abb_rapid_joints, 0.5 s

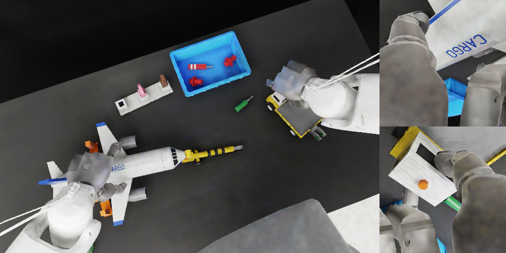R joints 115 -49 -62 100 -105 -4 -19, 435 -276 77, 8 -24 -97, -95 -32 0, 29, tips -43 -80 196, -40 -119 196, -19 -80 96, 0 -82 92, 20 -87 81. L joints 80 -71 -15 112 -106 8 -17, 389 203 116, -2 -13 -99, 99 -14 0, 73, tips -53 61 200, -52 145 200, -17 78 100, 1 80 93, 21 83 84. Camera 256 60 998, 19 -7 -98, -35 -94 0
T_ROB_R: MoveAbsJ [114.6,-49.4,-62.5,99.9,-104.9,-4.5,-19.2], vmax, fine, tool0;
T_ROB_R: g_MoveTo 29.4;
T_ROB_R: Set_thumb [-42.8,-80.2,195.6];
T_ROB_R: Set_index [-39.8,-118.7,195.9];
T_ROB_R: Set_middle [-19.2,-79.8,96.3];
T_ROB_R: Set_ring [0.2,-82.1,92.4];
T_ROB_R: Set_little [20.0,-87.4,80.9];
T_ROB_L: MoveAbsJ [80.1,-70.6,-14.6,112.1,-105.6,8.4,-16.6], vmax, fine, tool0;
T_ROB_L: g_MoveTo 73.0;
T_ROB_L: Set_thumb [-53.0,60.5,199.9];
T_ROB_L: Set_index [-52.3,145.0,199.5];
T_ROB_L: Set_middle [-16.8,78.4,100.1];
T_ROB_L: Set_ring [1.1,79.7,92.8];
T_ROB_L: Set_little [20.9,82.5,84.4];

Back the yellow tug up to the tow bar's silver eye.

T_ROB_R: MoveAbsJ [113.7,-50.2,-60.8,103.6,-99.5,-1.5,-27.9], vmax, fine, tool0;
T_ROB_R: g_MoveTo 0.4;
T_ROB_R: Set_thumb [-42.8,-80.1,195.6];
T_ROB_R: Set_little [20.0,-87.5,80.8];
T_ROB_L: g_MoveTo 75.4;
T_ROB_L: Set_thumb [-52.7,61.4,199.9];
T_ROB_L: Set_index [-52.1,144.6,199.6];
T_ROB_L: Set_middle [-16.7,78.4,100.2];
